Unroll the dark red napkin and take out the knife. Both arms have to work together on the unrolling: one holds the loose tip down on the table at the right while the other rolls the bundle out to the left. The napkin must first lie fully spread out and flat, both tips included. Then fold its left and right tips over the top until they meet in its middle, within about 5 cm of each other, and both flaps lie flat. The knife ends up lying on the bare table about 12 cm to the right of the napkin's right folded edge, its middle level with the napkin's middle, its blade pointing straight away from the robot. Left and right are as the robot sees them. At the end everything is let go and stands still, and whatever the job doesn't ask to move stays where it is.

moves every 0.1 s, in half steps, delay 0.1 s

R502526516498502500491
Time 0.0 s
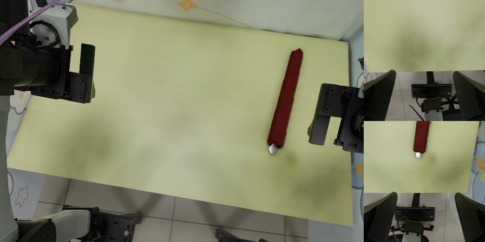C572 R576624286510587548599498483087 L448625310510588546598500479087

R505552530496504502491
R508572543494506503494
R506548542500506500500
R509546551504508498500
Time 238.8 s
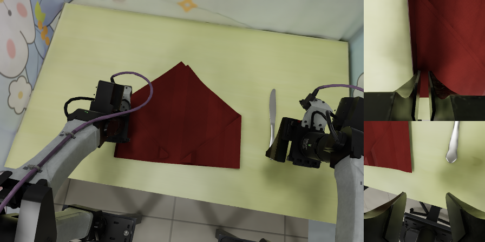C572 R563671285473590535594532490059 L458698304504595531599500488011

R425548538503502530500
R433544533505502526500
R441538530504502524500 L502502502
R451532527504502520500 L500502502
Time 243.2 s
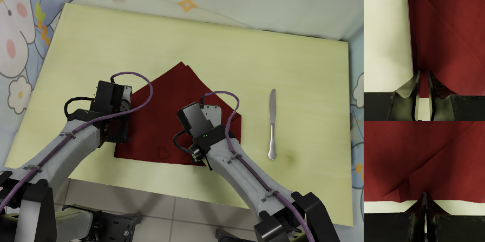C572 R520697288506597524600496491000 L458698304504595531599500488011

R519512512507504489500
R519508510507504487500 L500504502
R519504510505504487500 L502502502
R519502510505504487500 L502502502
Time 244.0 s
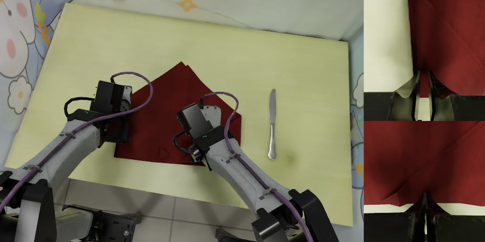C572 R520699288507597525599496491000 L458698304504595531599500488011

R519502508505502489500 L500504502
R517502508503502490500 L500504502
R515502505503502492500
R510502503501500494500 L502502502
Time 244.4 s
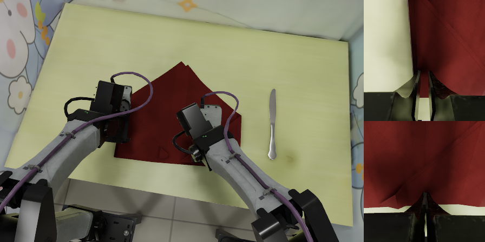C572 R521698289509596527599493490000 L458698304504595531599500488011

R508502501 L502502502
R506502499 L500504502
R504502498 L500504502
R502502498 L502504502
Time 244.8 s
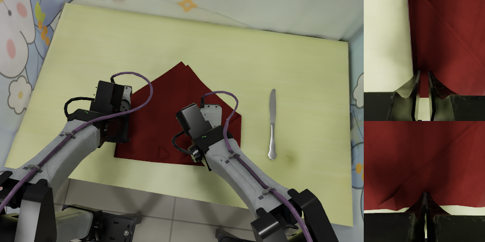C572 R521698289511595528599491490000 L458698304504595531599500488011

R502502496 L502504502
R502502496 L502504502
R502502498
R502502498
R502502496
R502502496
R502502498
R502502496 L500504502
R500504496 L500504502
R498506498
R492506499
R488506499
R488506499
R482504502
R476506502 L502502502
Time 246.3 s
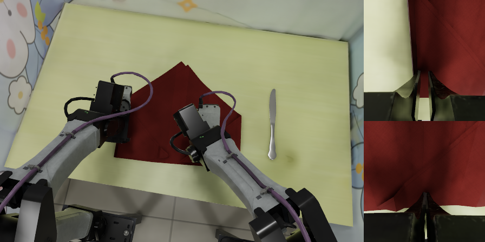C572 R521698290513595528599489491000 L458698304504595531599500488011

R476506502497502506500 L502504502
R476506502497502508500 L500504502
R476504502499504510500
R476506502499504510500 L500504502
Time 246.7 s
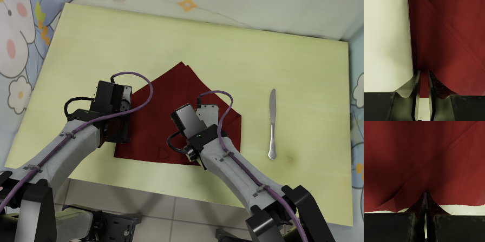C572 R521698290516595528599486491000 L458698304504595531599500488011

R476506502499504510500
R476506502499502512500
R476506502497502512500 L502504502
R476506502497502512500 L502504502
R476506502497502512500
R476506502499502512500
R476506502499502512500
R476506502499502512500
R476506502499502512500
R476506502499502512500
R474504503499502512500
R474502503499502512500
R472500503499502512500 L500504502
R472500503499502512500 L500504502
R470500503497502512500
R470498503497502512500
R470498503497502512500 L502504502
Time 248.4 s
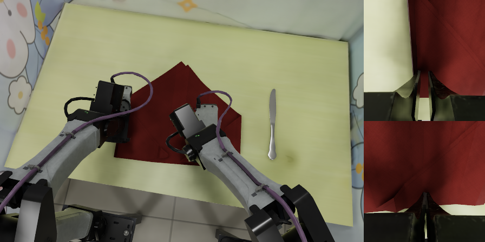C572 R521698290517595528598485491000 L458698304504595531599500488011

R470498503499502514500
R470498503499502514500
R470498503499502514500
R470498503499502514500
R470498503499502514500
R470498503499502514500
R470498503499502514500 L500502502
R470498503499502514500 L500504502
R470498503499502514500 L502502502
R470498503499502514500 L502504502
R470498503499502514500 L500504502
R470498503499502514500
R470496503499502514500 L500502502
R470494503499502514500 L502502502
R470494503499502514500 L502504502
R470492503499502514500
R470490503499502514500
R470490503499502514500 L500504502
R470490503499502514500
R470490503499502514500 L502504502
R470490503499502514500 L502504502
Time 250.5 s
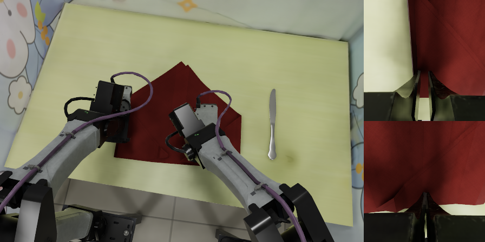C572 R521698290517595527598485491000 L458698304504595531599500488011

R470490503499502514500
R474490501499500512500
R482490500501498508500
R492492501
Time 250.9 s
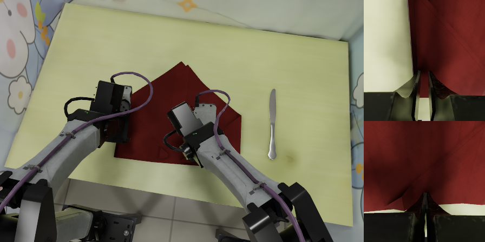C572 R518698290514595527599489489000 L458698304504595531599500488011

R498492502
R500492502
R500492504
R502492504
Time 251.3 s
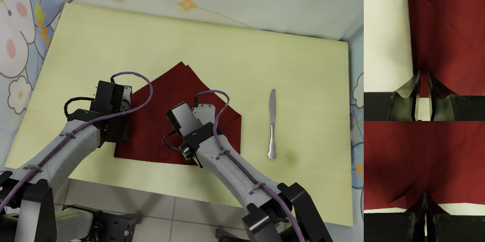C572 R517698290512596526599490489000 L458698304504595531599500488011

R500492504
R502494502
R502494502
R502494502
R502494502
R502496502
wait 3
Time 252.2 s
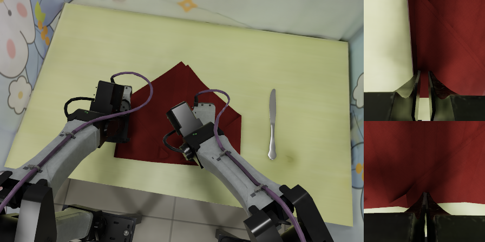C572 R517697290512596527599491489000 L458698304504595531599500488011

R502488500500500500534 L500494502
R502478500500500500534 L500486502
R506460499500500500525 L502468502
R510448499 L502452502
R542454500 L494434503
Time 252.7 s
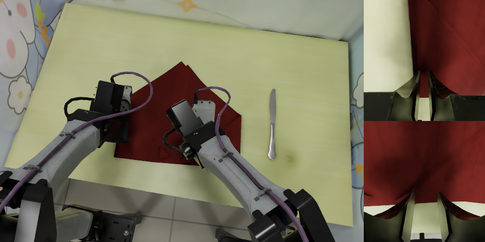C572 R516693292510595530599493490034 L458698304504595531599500488011

R573466503492502497500 L489416507506502499500
R595478506490502497500 L483406510508502499500
R574490498490502499500 L484424506508502499500
R564492497490496501500 L474424503
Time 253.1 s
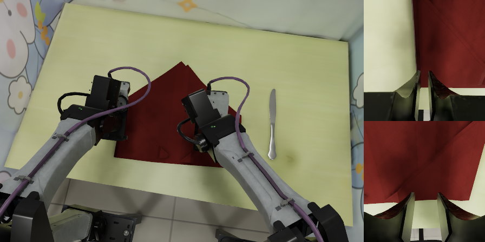C572 R525687296511594533599493487034 L457691305504595532599501487011

R566494499490496503500 L466420499
R581494504490496503500 L458404502506500497500
R562498500490498503500 L472416505508502497500
R556498500490496505500 L470418497508504495500
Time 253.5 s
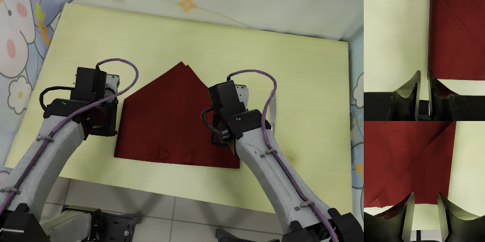C572 R537685299511594532599493486034 L452683306502594533599502489011

R559500506493494507500 L463420494506506495500
R574498513495496509500 L449410497506504495500
R586500519497498506500 L448400501510506497500
R581504522497496508500 L452398499510508497500
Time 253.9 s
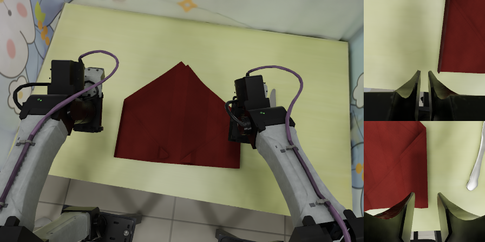C572 R548684300511595531599494485034 L444675307502594534600501490011

R575508526497494508500 L455402493508508495500
R571518527497494508500 L457406490508508495500
R563528526495492509500 L463414490508508495500
R551532523495492511500 L473424489506510495500
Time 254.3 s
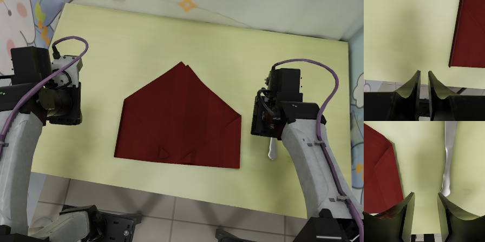C572 R562683304511594532598494484034 L435664309502592538600501491011

R541530524497494510500 L481436488504510496500
R532526523499494510500 L487444489502508496500
R522524518499496508500 L493456489502506496500
R516528514499496508500 L499468490499506494500
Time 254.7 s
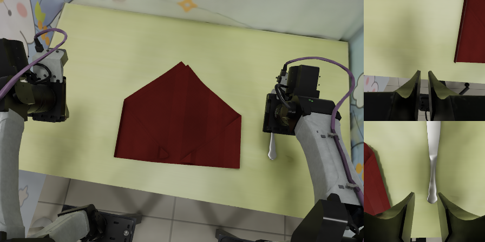C572 R569684306509595531599496485034 L430657309503592540599502489011

R509532513499498508500 L503474490501504494500
R509536513499498508500 L505474493502504496500
R511538511497500508500 L506474495
R511540509497500508500 L506474495
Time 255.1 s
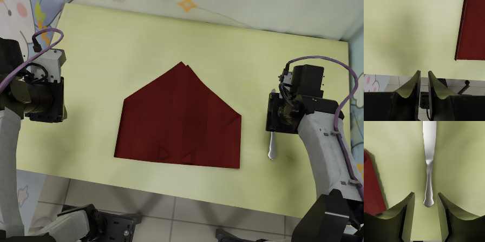C572 R571685307508594532599496487034 L430657308504592539599501488011

R511542507497500508500 L506474497
R507538505497500506500 L504476498
R502534502497500506500 L502484498
R500534500495500509500 L502492496
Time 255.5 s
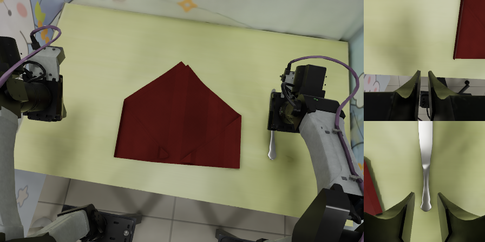C572 R573687308508594533599496487034 L430654308505592540599500486011

R500534496493500509500 L502496496
R500534496493500509500
R500534496493502509500 L500496500
R500528496495502507500 L498496502
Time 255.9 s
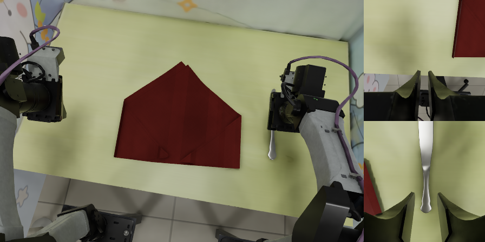C572 R573688308507594532599497487034 L431654307506592539599499486011

R498516498 L498496502
R496506498 L498496502
R498506496 L498496502
R499506494 L498496502
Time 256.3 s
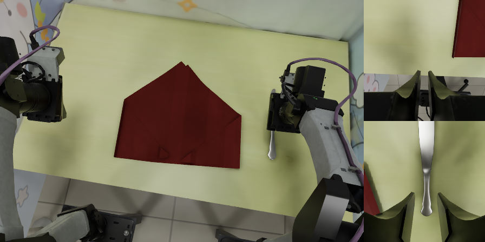C572 R573690309506595531599499487034 L431654307506592539599499486011

R499506494
R499504494
hold
hold
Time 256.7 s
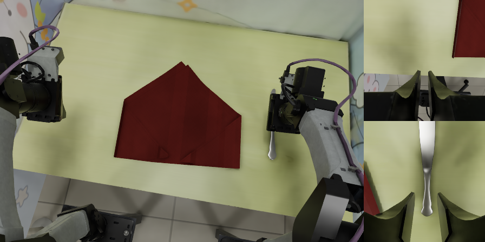C572 R572691308505595531599499487034 L431654307506592539599499486011

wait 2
R504512498
R506522495
R506528495
R506524499
R505516506
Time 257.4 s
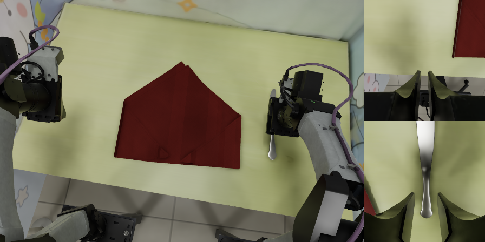C572 R573694306505596529599499486034 L431654307506592540599499486011

R505514510
R505512508
R503514506
R503516506
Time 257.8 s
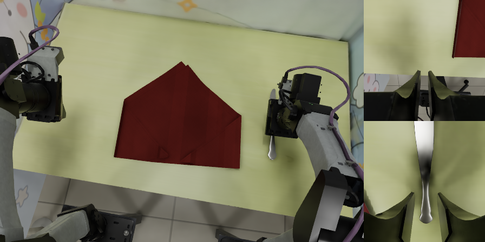C572 R573697306505595529599499486034 L431654307506592540599499486011

R503510506
R503506506
R503500506
R503500506
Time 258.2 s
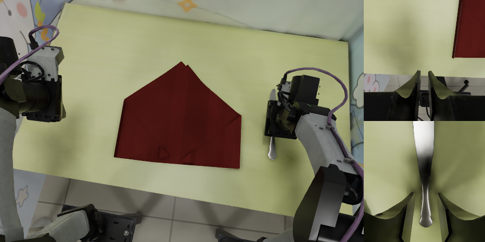C572 R573699307505595530599499486034 L431653307506592540599500486011

hold
hold
hold
hold
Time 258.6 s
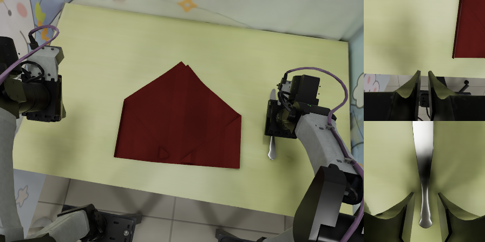C572 R573699307505595530599499485034 L431653307506592540599500486011

hold
R500498500500498500466
R500500500500498500466
R500498500500500500483
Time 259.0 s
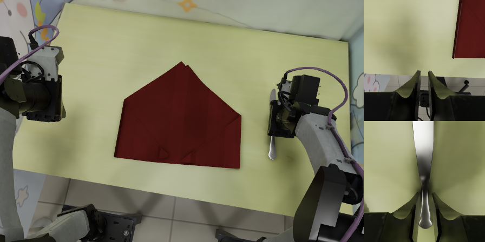C572 R573699307505595530599499486017 L431653307506592540599500486011

R498498500500500500485
R498498500500500500485
R500498500500500500485
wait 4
R500492500
R502486500
R502482500
R504478500
R514478499
R522478500
R520478500
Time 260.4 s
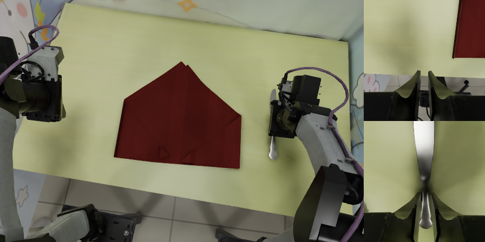C572 R574699307505595530599499486016 L431653307506592540599500486011

R518480502
R515484505
R515484507
R511488507
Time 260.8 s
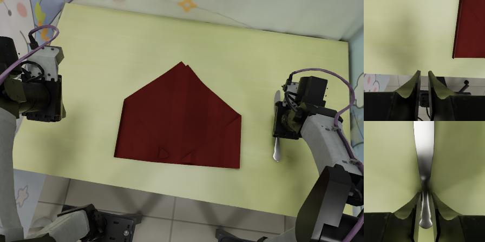C572 R577699306505595530599499486016 L431653307506592540599500486011

R507494507
R503496506
R503500506
R503500506
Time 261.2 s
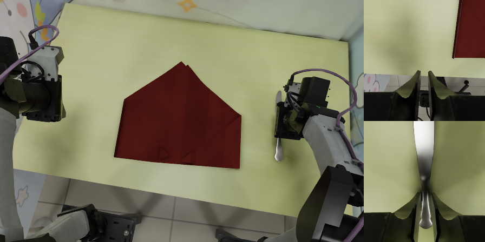C572 R578699306505595530599499486016 L431653307506592540599500486011

R503500506
R503500506
R503500506
R503500506
R503498506
R503500506
R502500504
R500498504
